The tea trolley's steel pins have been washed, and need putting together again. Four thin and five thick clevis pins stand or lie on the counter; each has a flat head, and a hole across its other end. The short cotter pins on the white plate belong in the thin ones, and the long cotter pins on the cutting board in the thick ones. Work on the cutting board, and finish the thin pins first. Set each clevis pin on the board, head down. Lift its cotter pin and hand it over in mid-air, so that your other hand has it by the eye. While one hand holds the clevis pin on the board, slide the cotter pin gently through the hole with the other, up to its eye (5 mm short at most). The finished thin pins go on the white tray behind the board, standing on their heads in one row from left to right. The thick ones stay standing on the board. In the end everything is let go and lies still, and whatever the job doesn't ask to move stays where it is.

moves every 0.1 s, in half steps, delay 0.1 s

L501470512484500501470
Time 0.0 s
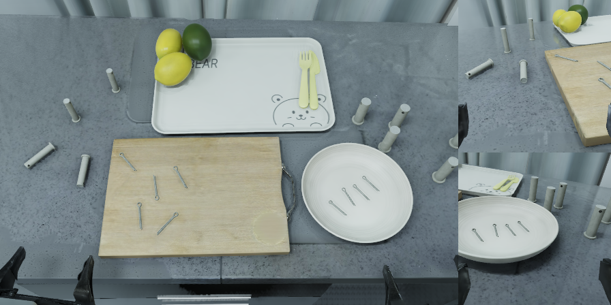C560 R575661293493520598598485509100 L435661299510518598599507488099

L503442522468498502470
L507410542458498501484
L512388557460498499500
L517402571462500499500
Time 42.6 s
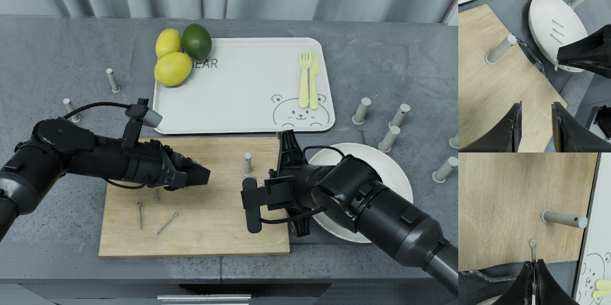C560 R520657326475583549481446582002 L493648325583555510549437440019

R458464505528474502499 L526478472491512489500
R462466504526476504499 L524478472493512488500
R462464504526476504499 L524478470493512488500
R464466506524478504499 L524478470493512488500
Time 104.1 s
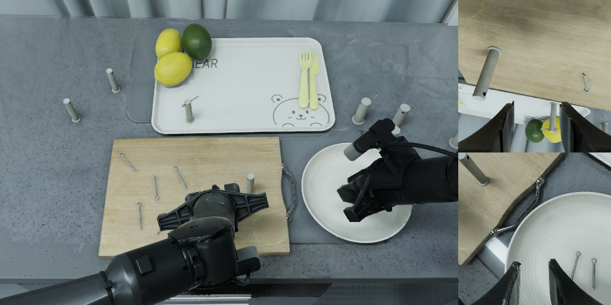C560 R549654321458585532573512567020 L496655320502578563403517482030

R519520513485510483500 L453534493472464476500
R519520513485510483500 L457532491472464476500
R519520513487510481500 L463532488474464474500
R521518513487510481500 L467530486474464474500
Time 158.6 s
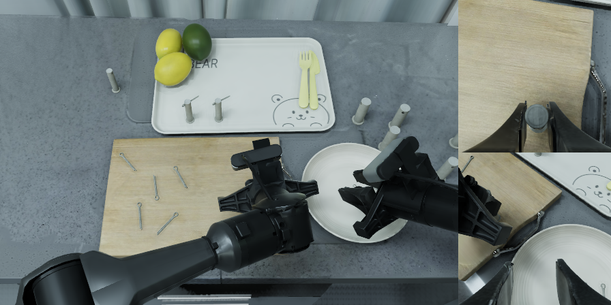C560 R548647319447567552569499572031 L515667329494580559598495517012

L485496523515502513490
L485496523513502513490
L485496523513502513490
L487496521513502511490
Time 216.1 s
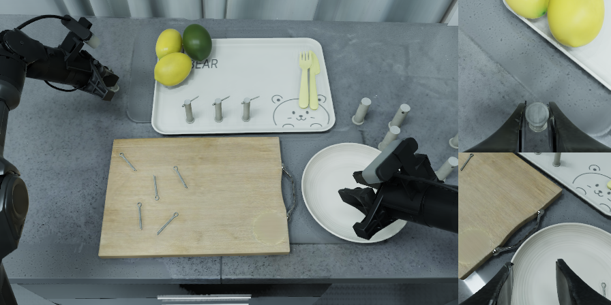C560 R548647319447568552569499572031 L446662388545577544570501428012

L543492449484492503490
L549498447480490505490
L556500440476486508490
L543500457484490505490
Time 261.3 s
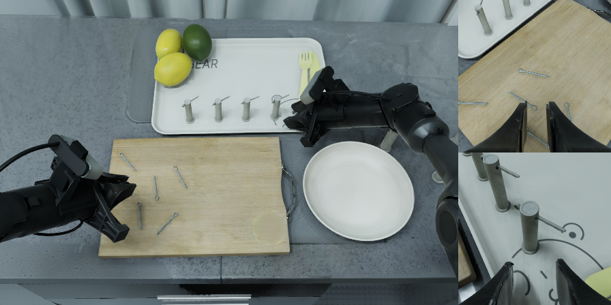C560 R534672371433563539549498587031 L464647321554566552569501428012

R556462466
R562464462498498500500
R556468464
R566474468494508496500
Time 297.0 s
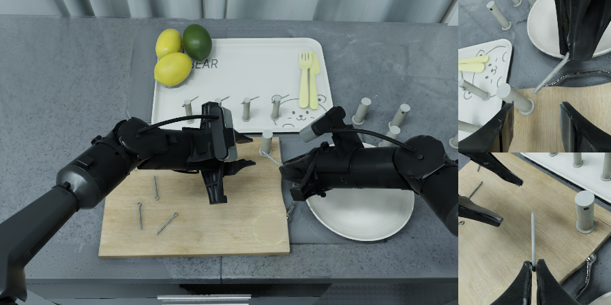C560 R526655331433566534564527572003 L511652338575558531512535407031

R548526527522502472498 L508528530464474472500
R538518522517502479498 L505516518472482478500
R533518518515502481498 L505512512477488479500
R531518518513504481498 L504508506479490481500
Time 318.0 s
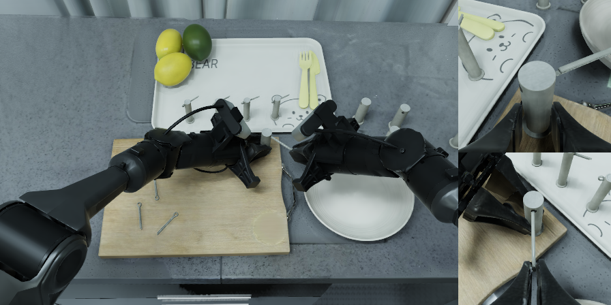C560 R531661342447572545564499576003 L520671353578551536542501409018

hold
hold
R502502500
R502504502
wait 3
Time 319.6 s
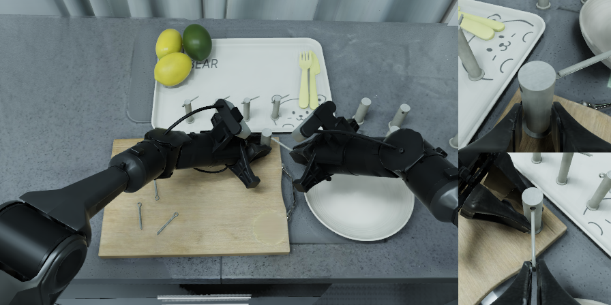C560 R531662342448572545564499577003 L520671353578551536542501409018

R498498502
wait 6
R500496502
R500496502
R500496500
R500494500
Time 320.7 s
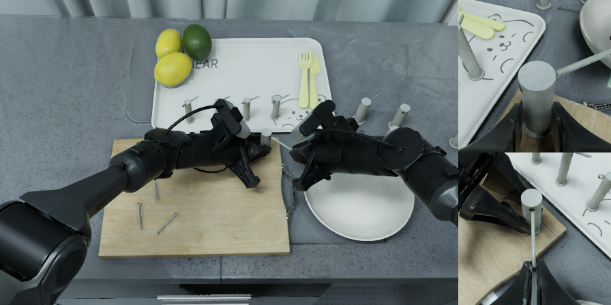C560 R531662343448572545564499577003 L520671353578551536542501409018

R500494500
R500494500
R500494498 L502500496
R500496498 L502500496
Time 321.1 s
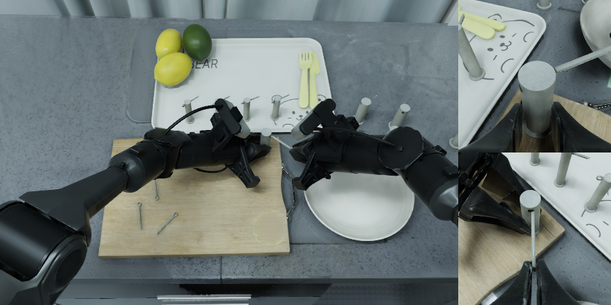C560 R531661343448572545565498576003 L520671353578551536542501409018

R500498496 L502500496
R500498496 L502502496
R500500496 L502500496
R500500496 L502502496
L502500496
hold
hold
L502502496
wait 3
R500502498
R500502496 L502500496
R498502496
R498504496 L502502496
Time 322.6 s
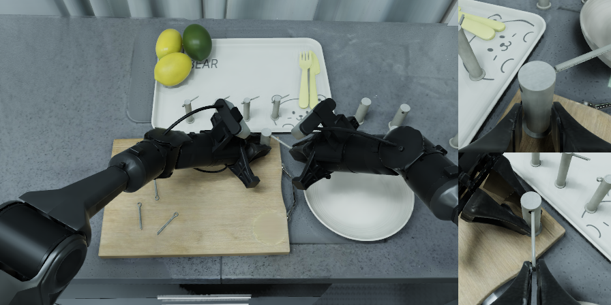C560 R531661343448572545564499577003 L520671353578551536542501409018

R498504496
R500504498
hold
hold
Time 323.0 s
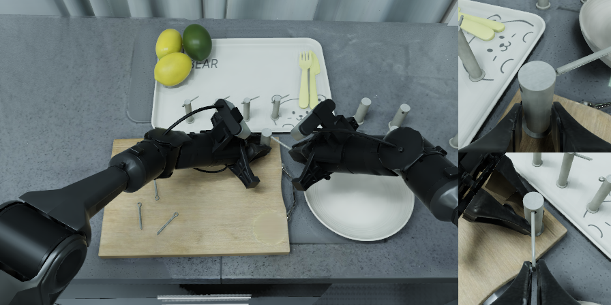C560 R531661343447572545564499577003 L520671353578551536541502409018

hold
hold
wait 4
R502504500
R502504502
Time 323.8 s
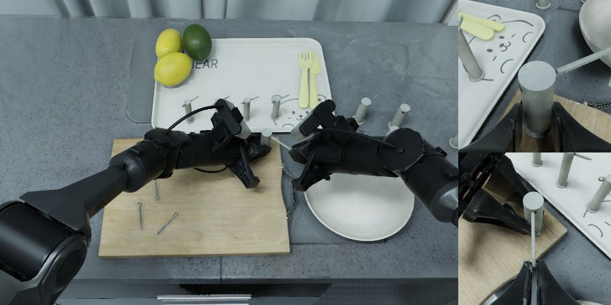C560 R531661342447572545565499576003 L520671353578551536541502409018

hold
hold
hold
R500502502
R498502502
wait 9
R496500504
R493500509
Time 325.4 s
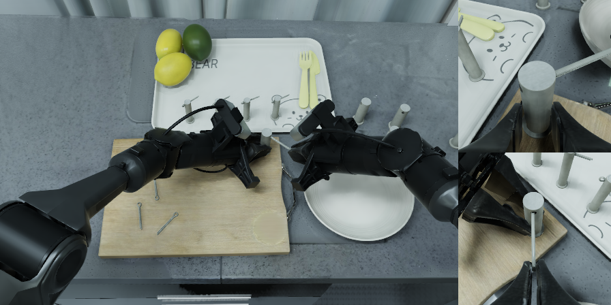C560 R531661343447572545564499577003 L520671353578551536541502409018

R491500509
R491502511
R491502511
R493502511
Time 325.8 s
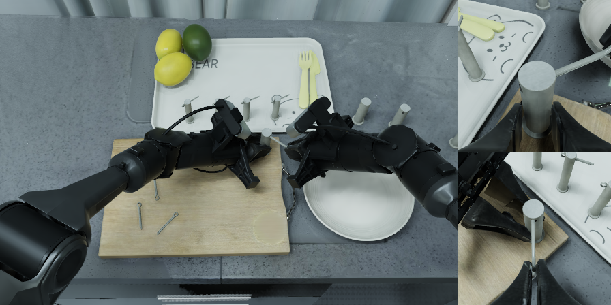C560 R529661344447572545564499577003 L520671353578551536541502409018

R491502513
R491502513
R493502511
R493502511
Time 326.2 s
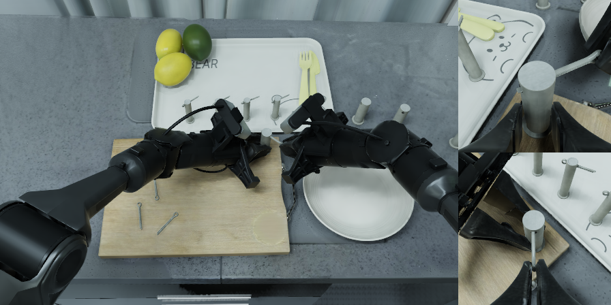C560 R527661346447572545564499577003 L520671353578551536541502409018

R491502513
R493504511
R493504513
R493504511
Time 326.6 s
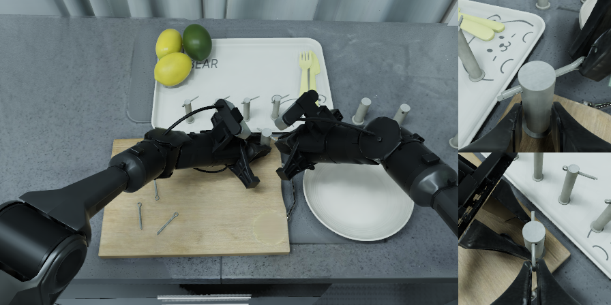C560 R525661348447572545564499577003 L520671353578551536541502409018

R493504511
R495504510
R495504510
R495504508
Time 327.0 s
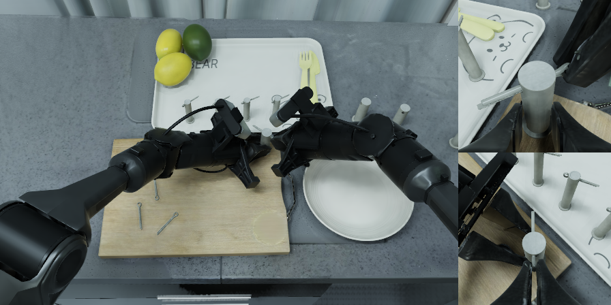C560 R523661349447572545564499577003 L520671353578551536541502409018

R495504508
R497504508
R500500500500500500498
R500500500 L502500496
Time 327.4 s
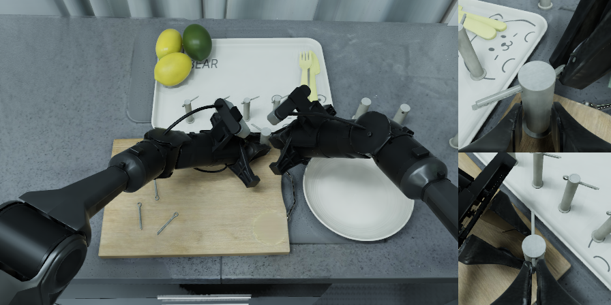C560 R523661350447572545564499577003 L520671353578551537542501409018

L502502494
L502502494
R500502500500500500514 L502500496
R500500500500500500510 L502500496
R500500500500500500506 L502500496
R500494500 L502500496
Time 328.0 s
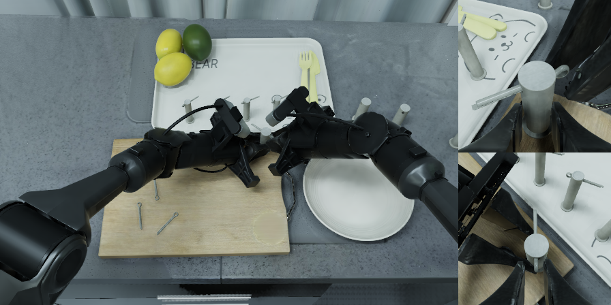C560 R522662350447573544564500577013 L520671353578551537542501409018

R500494500 L502500496
R500494500 L502500496
R500494500 L502500496500502500514
R500494500 L502500496500502500511
R500496500 L502500496500502500509
R502496502 L502488502
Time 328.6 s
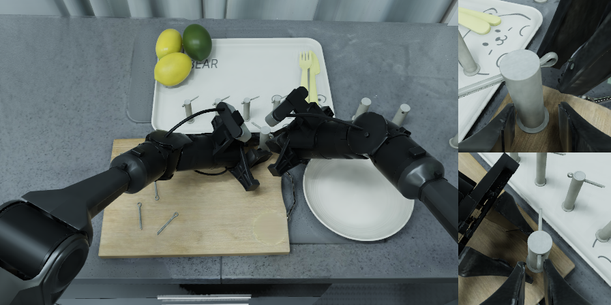C560 R522662349447573544564500577012 L520673352577553536541502409029

R502496502 L500488502
R502496502 L500488502
R519490487 L477478491
R538482471 L455468481
R564480474500504498500 L440460476
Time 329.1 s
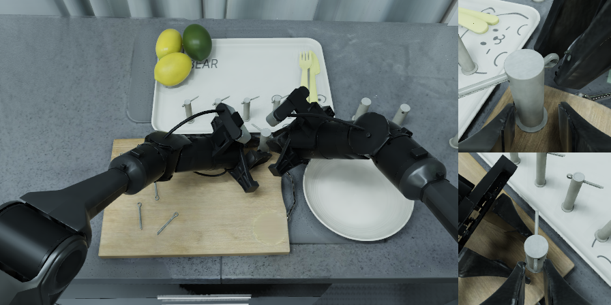C560 R523661349447572545564500577012 L519673350577553535540501408029

R579484485498508498500 L435452482
R568494494496508496500 L449450493504498496500
R570504501496508496523 L447442493504496496500
R574508505494510494523 L441434490504494498500
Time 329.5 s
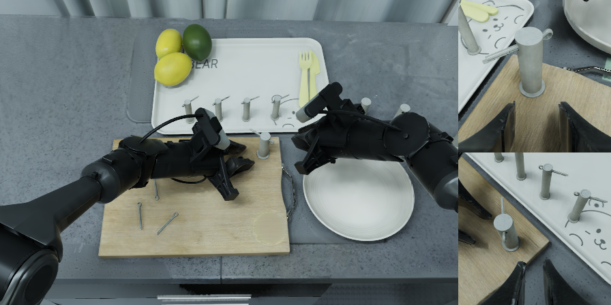C560 R534656347449571548568499573017 L510669346577554533539500408029

R583510509494512494513 L433428488502492498500
R583512509494512494500 L429430485502488498500
R583510509494512494500 L425436483500486500500
R583508509494512494500 L423442481498484500500
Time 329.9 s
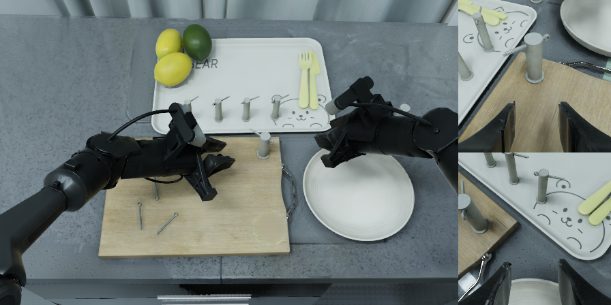C560 R546656350454573551574499567034 L501659341577554535541501409029

R561506506496506496500 L441456492498486500500
R556506504498506496500 L439464488498484502500
R560508504496508496500 L433468484498482504500
R569508506496510496500 L422464479496478504500
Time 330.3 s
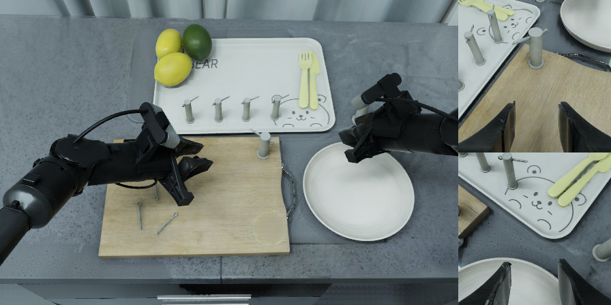C560 R557656351459574553578499563034 L491653336574556538545500411029

R552508503496506498500 L439472490498482502500
R550510501496506496500 L439478488496480504500
R554512498494506496500 L431482485496476506500
R550512499494506498500 L435486488496474504500
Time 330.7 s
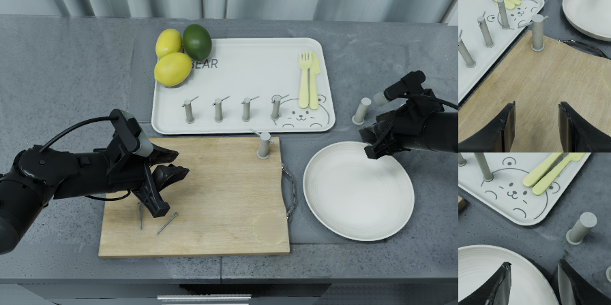C560 R566655352462575555582499558034 L482648330570559540550500414029

R550512499494506498500 L437488490498474504500
R544516499494506498500 L444492496498476504500
R536516500494504498500 L452494503500478504500
R532520498494502498500 L458496507500478502500
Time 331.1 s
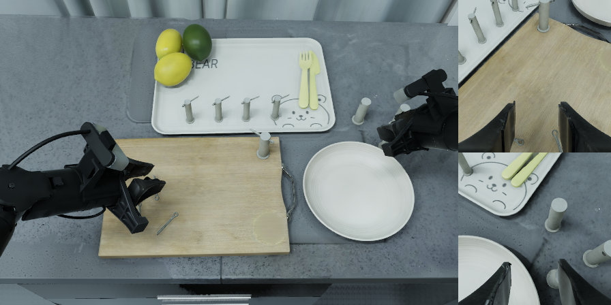C560 R574655352466575557585498553034 L473647323563563544557500418029

R528520498494502498500 L461496511500478502500
R526520498494502498500 L463496514500478502500
R522520499494502498500 L467498516500480502500
R520522499494500500500 L471498518502482500500
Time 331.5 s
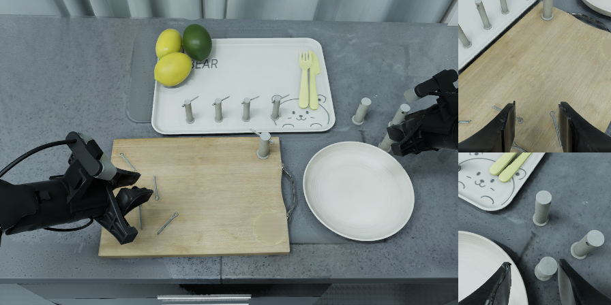C560 R577655352468575557586498551034 L469646320560566546561500421029

R520522499494500500500 L471498520502482500500
R516522497494500500500 L476498526502484500500
R512522499494500500500 L476498526502484500500
R510524499494500500500 L476498524502484500500
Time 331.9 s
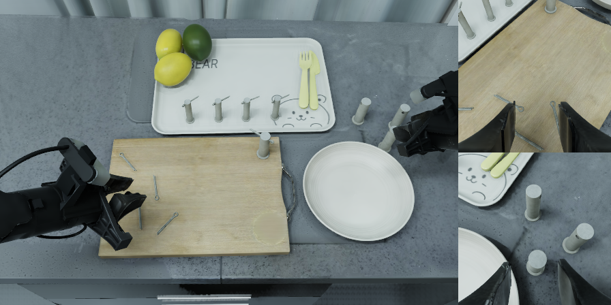C560 R580656352469576558587497550034 L466646318557567547563500422029

R508524499494500500500 L478498526504484498500
R508524499494500500500 L482498529504486498500
R506522500494500502500 L484498533504486498500
R506522500494500502500 L486496533504488498500
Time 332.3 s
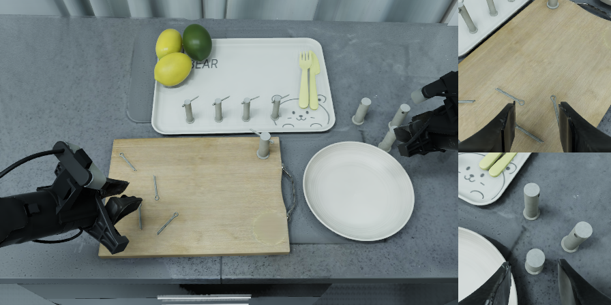C560 R581656352470576558587497550034 L465647317556568548564501423029

R506522498494498500500 L486496533504488498500
R504520498494498500500 L486496533504488498500
R502516498 L490496531504488498500
R500510498 L494496526504492498500
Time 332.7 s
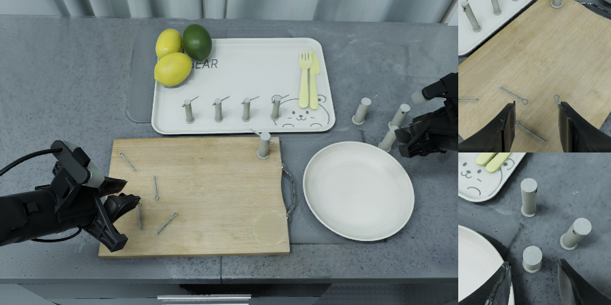C560 R582658352470577557587498550034 L464647318555567549566501425029

R498506498 L497494518504494498500
R498502498 L499496510
L500496504
hold
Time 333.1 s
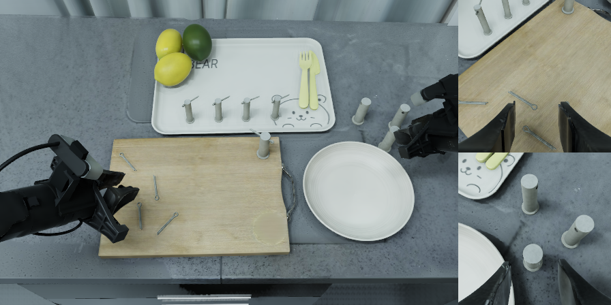C560 R581659352469577555587499550034 L464646321554566552569501427029

hold
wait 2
R495516508
R491530515
R491530517
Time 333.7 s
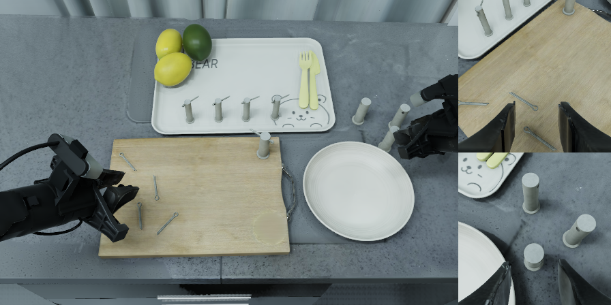C560 R581660352469578555586499550034 L464646321554566552569501427029

R491530517
R491526515
R491524513
R491522511
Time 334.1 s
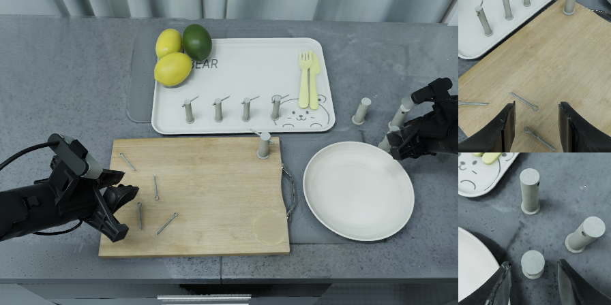C560 R580664354469578555586499551034 L464646321554566552569501427029

R493520511
R493520509
R494514506
R494514506
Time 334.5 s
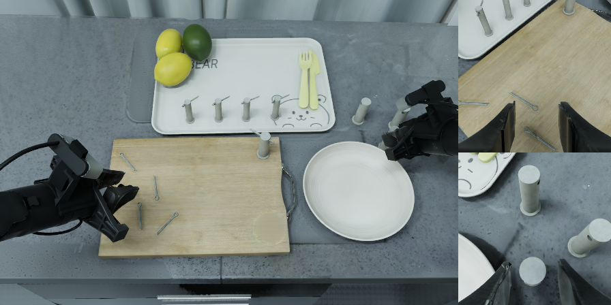C560 R579668356469578555586499551034 L464646321554566552569501427029

R494514506
R494512504
R494508502
R494504500
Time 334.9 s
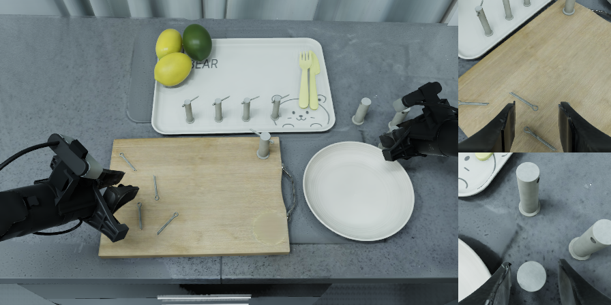C560 R579669357469578555586499551034 L464646321554566552569501427029

R496502500
R496502498
R496502498
hold
hold
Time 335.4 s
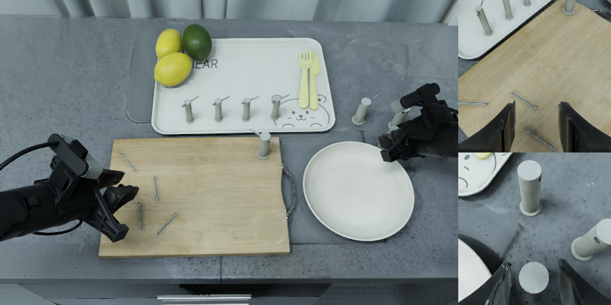C560 R579670356469578555586499550034 L463646321554566552569501427029

hold
hold
hold
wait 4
R500496500500500500465
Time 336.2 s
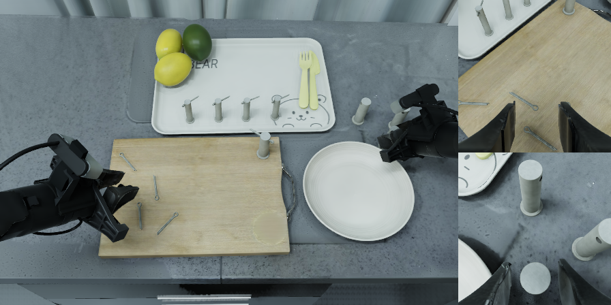C560 R578670356469578555586499550034 L463646321554566552569501427029

R500498500500500500465
R500498500500500500479
R500500500500500500482
R500500500500500500482
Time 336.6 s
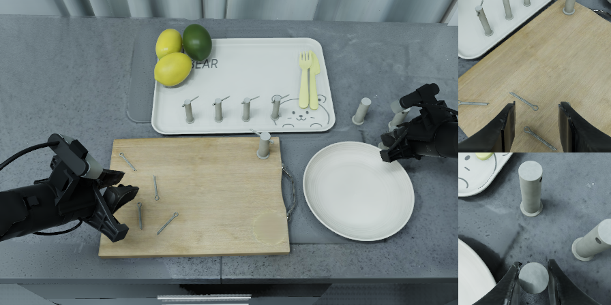C560 R578670356469578555586499550019 L463646321554566552569501427029

R500500500500500500482
R490468503498500502490
R478436503498498504490
R454428499492498503490
R433432492488498501490
R425446487482500501490
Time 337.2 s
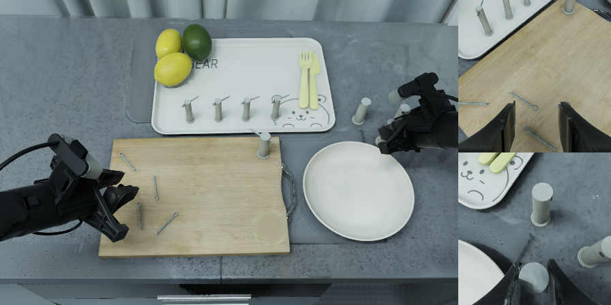C560 R574663356468579552586501551019 L463646321554566552569501427029

R447464489486500501490
R449474487488504497490
R445478486487508493490
R431478483486510493490
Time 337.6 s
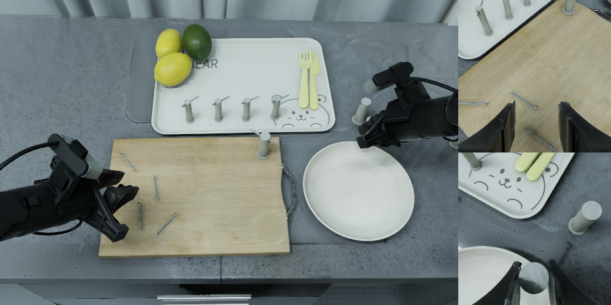C560 R563659353468584543585506552019 L463646321554566552569501427029

R449478487492508495490
R449480487493510492490
R445482488495514488490
R433482484495518486490
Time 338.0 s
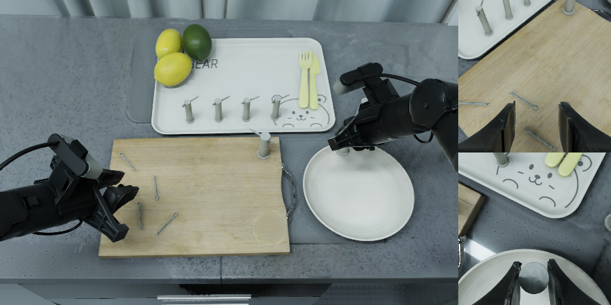C560 R552658349472589536587508548019 L463646321554566552569501427029

R451482491499514490490
R453482493503516490490
R449482493507520487490
R435480492509524485490
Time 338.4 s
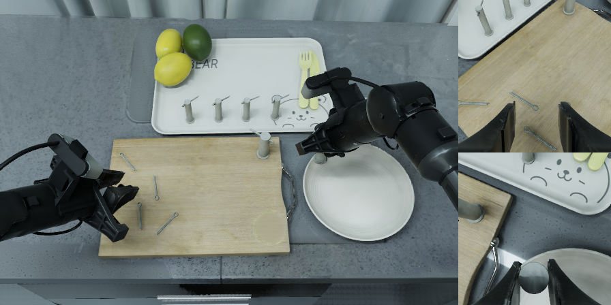C560 R541657345479592534591505541019 L463646321554566552569501427029

R454482499509518489490
R452482503513518491490
R448484507519518491490
R434484506523522490490
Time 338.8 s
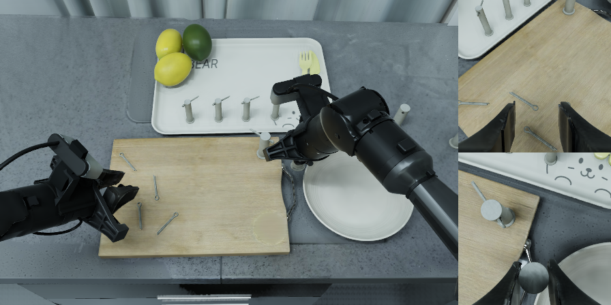C560 R530656341487592537595501532019 L463646321554566552569501427029

R453484511520516493490
R449482517524514498490
R445480520528514498490
R429478521532516500490
